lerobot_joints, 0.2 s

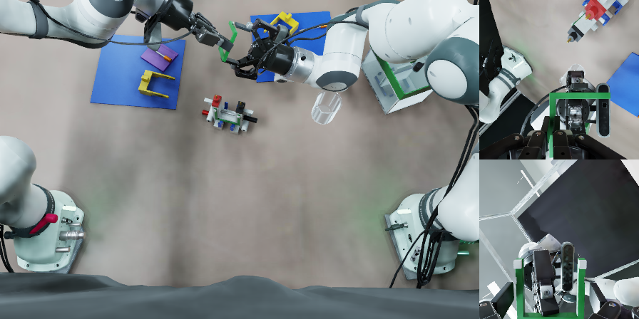R joints 32 30 6 -130 135 83 -41, 392 26 288, 7 91 41, -58 37 -73, 87. L joints 46 26 -93 -129 -42 146 -126, 366 34 318, -22 -78 -59, 81 18 -55, 7. Camera -172 1 1146, 29 0 -96, 1 -100 1
{"right_j1.pos": 32.1, "right_j2.pos": 29.7, "right_j3.pos": 6.1, "right_j4.pos": -129.7, "right_j5.pos": 135.1, "right_j6.pos": 83.3, "right_j7.pos": -40.9, "right_grip.pos": 99, "left_j1.pos": 45.9, "left_j2.pos": 25.8, "left_j3.pos": -92.8, "left_j4.pos": -128.9, "left_j5.pos": -41.9, "left_j6.pos": 146.1, "left_j7.pos": -125.7, "left_grip.pos": 8}

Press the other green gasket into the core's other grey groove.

{"right_j1.pos": 32.1, "right_j2.pos": 29.7, "right_j3.pos": 6.1, "right_j4.pos": -129.7, "right_j5.pos": 135.0, "right_j6.pos": 83.0, "right_j7.pos": -41.0, "right_grip.pos": 100, "left_j1.pos": 45.9, "left_j2.pos": 25.8, "left_j3.pos": -92.8, "left_j4.pos": -128.9, "left_j5.pos": -41.9, "left_j6.pos": 146.1, "left_j7.pos": -125.7, "left_grip.pos": 0}
